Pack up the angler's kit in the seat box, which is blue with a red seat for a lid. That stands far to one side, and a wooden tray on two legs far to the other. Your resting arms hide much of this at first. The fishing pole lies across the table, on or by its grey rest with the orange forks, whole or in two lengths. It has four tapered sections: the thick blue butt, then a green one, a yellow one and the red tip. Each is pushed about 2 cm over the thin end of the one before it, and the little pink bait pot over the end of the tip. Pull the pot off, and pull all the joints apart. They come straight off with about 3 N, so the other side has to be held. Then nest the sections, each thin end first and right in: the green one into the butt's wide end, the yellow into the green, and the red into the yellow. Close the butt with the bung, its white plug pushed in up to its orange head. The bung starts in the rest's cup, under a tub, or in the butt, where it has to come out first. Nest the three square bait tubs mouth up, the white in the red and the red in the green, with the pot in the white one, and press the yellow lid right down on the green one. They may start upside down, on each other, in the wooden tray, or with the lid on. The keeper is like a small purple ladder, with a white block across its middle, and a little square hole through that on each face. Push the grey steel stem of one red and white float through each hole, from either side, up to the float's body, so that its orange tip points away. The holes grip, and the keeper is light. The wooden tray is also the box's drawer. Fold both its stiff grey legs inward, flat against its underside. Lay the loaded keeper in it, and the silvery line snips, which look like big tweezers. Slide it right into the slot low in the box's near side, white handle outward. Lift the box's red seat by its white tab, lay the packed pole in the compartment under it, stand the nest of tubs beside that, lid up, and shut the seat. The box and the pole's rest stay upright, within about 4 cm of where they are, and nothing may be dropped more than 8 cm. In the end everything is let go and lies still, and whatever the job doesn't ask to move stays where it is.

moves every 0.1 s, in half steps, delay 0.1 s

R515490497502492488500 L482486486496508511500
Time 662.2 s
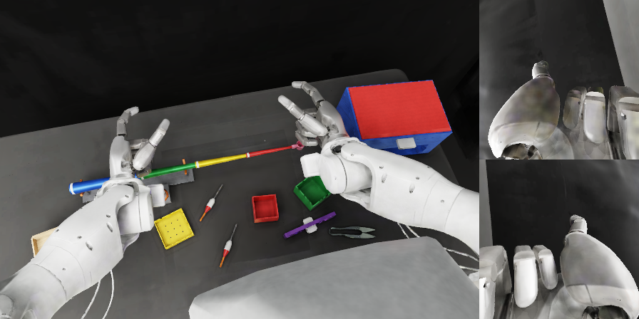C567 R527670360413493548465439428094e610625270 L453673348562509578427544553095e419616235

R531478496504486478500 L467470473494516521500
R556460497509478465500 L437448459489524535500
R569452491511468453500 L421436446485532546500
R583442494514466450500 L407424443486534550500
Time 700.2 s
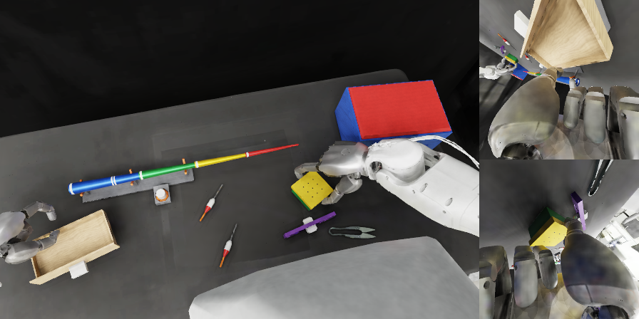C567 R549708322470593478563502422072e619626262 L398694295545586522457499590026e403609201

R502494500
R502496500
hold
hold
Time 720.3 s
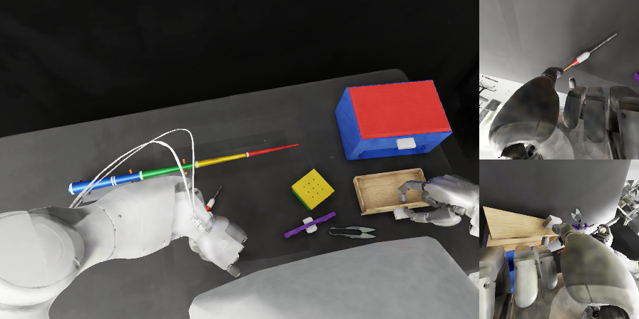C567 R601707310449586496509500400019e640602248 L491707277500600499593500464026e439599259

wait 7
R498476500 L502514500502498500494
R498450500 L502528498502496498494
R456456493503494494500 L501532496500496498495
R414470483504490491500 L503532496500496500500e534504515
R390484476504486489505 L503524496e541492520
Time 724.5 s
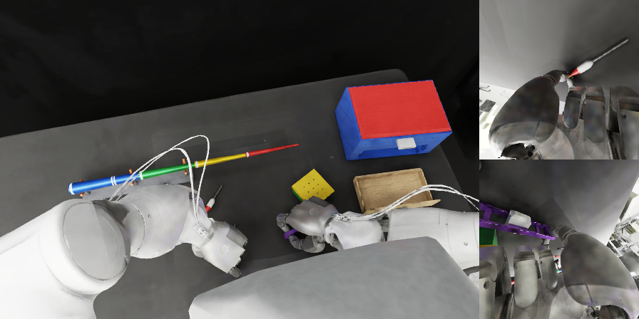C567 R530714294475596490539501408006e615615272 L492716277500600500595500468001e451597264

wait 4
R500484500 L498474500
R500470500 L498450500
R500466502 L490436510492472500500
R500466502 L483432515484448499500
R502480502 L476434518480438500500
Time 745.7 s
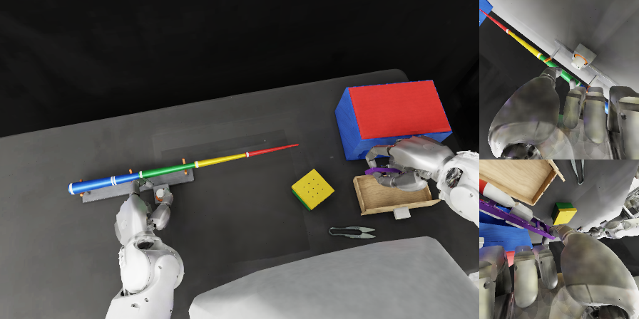C567 R578690325458591501514508401007e639619236 L452702319529564571408499538031e449653195

R526562503495492462497
R512534502498496477497
R499512504500500492497
R498508502
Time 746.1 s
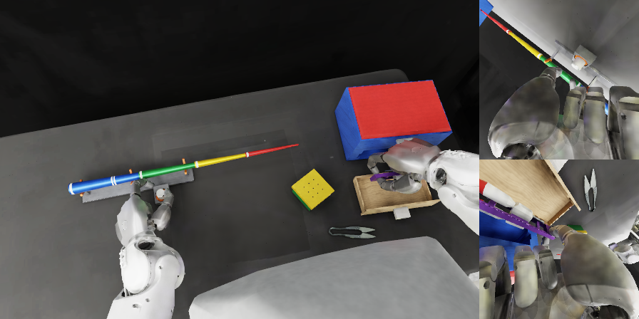C567 R583699325478597497520502402007e636622239 L452702319529564571408500538031e450653195

R496508499
R496508499
R498508500
R498504500
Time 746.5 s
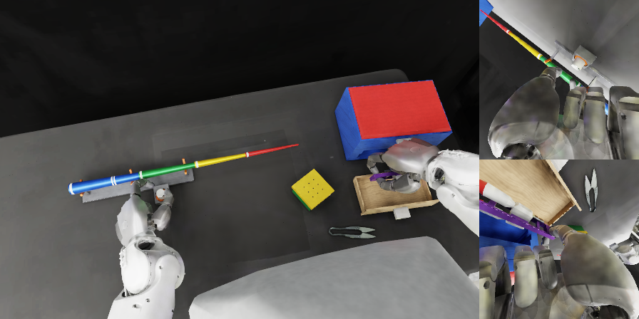C567 R583699325479598497520502402007e636622239 L452702319529564571408500538031e450654195

hold
hold
hold
hold
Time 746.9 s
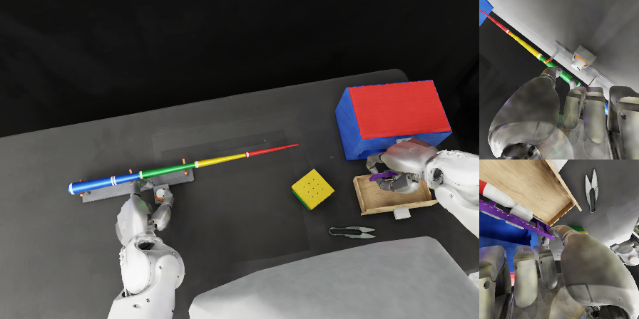C567 R583699325479598497520502402007e635623239 L452702319529564571408500538031e450654195

R494516499503504496497 L498514500
R490532498506506491497 L496528499
R491540496503504494497 L496528499500498500500
R496540499 L498526500
R500530500 L500520500
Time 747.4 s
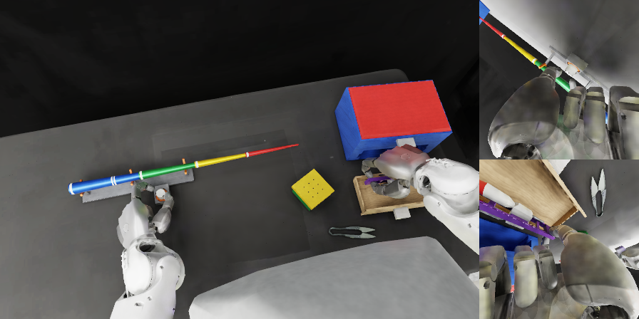C567 R582707325483599500517503401007e633627239 L451708318528564571407499538031e452654196

R498520500 L502516500
R498510502500500500514 L502508500500500500467e514504503
R498502502500500500513 L500500502500500500467e512502500
R500500500500500500508 L502500500500500500484
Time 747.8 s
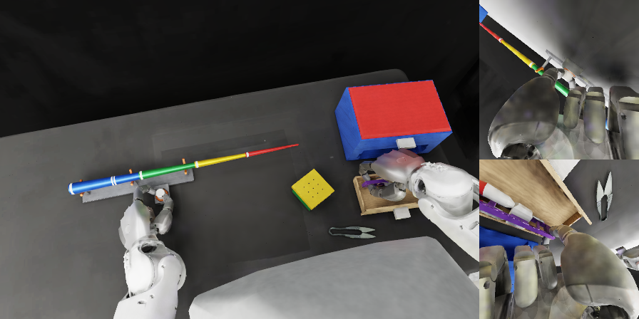C567 R581710325483599500517503401010e632629239 L451710318528564571407499538020e453654197

L500500500500500500484
L500500500500500500484
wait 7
R500478500 L500490500
R500458500 L500480500
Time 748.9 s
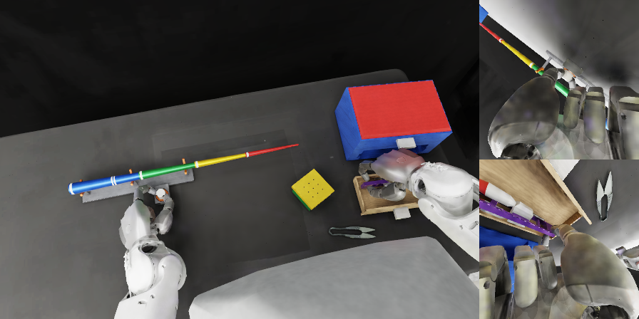C567 R581709325483599500517503401014e632628239 L451710318528564571407499538020e454654197

R486454477500510500510 L498472500
R470456453498522502510 L498468500
R458486424494528501513 L498468500
R447510408494530501510 L500468500
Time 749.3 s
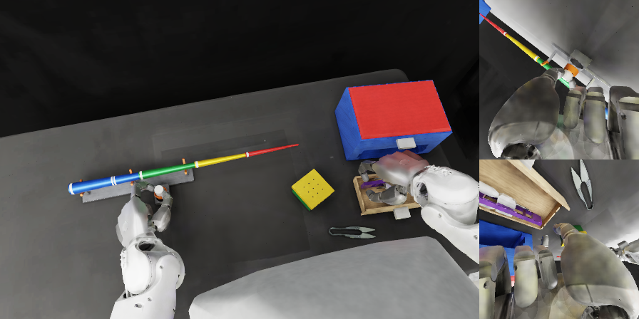C567 R575700316482598502503502400027e636624234 L451703319529564571407499538020e453654195

R443528407496518501509 L500482498e516504491
R449536417498506500505 L498496498e525506495
R461530439
R471520460
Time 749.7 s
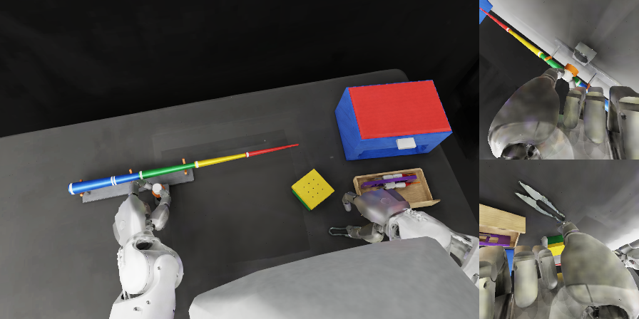C567 R565706299483598501494500400035e636626229 L451700318528564571407499538020e454655193

R485508481
R497502495
hold
hold
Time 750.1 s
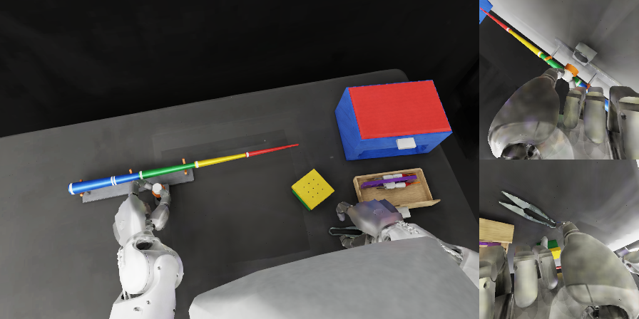C567 R563708296482598501494500400035e635628228 L451700318528564571407499538020e453654193

R498514500500500500495 L490502490494508511490
R496528499500500502495 L479504482486516522490
R494528499502500502493 L463506468477526532490
R496526499502500500495 L455506461473536542490
R496522499 L448506455470540547490
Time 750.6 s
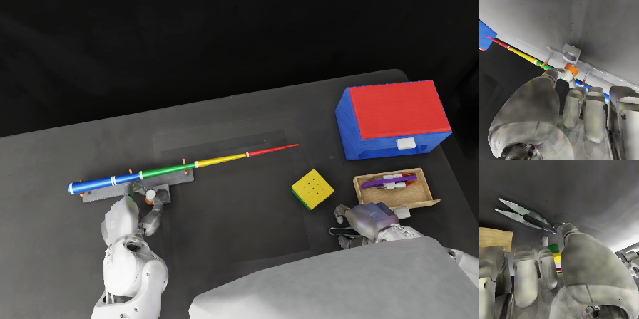C567 R563713296482598502494501400028e634631227 L446701313525578558416488553020e445651191

R498516502e487520485 L446506453468540549490
R498510502500500500490e489518482 L444506452468540551490
R499506496498500500490 L446506455470542551490
R500502498500500500481 L446506455470542549490e409424515
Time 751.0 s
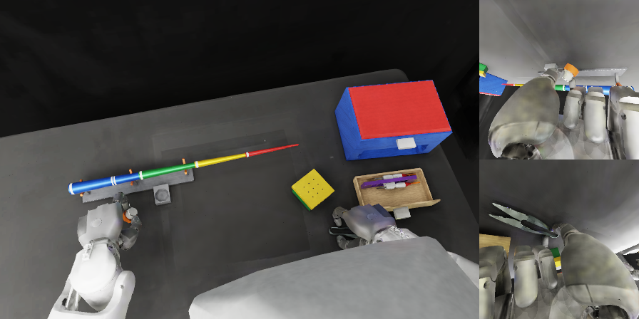C567 R562716296482598502494501400022e632634225 L436703303507595531444478580020e428641189

R500500498500500500482 L444504454468540549490e414416524
R500500498500500500482 L437500455470540551490
Re494508489 L445504457470540551490
Re494510487 L449504457470538547490e453430534
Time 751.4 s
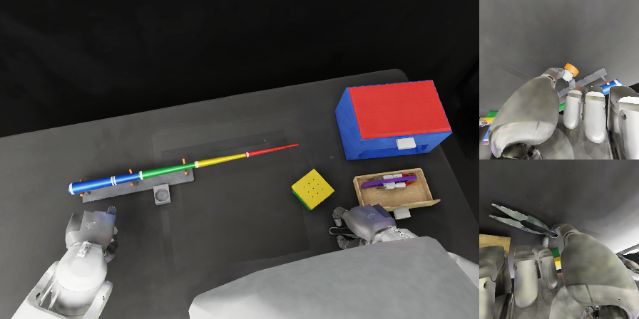C567 R562716296482598502494501400021e632634225 L425705293476597510480485597020e412627193

L451502460471538543490e447410553
L458514477484524531490
L474532495495510517490
L494534499497504506490
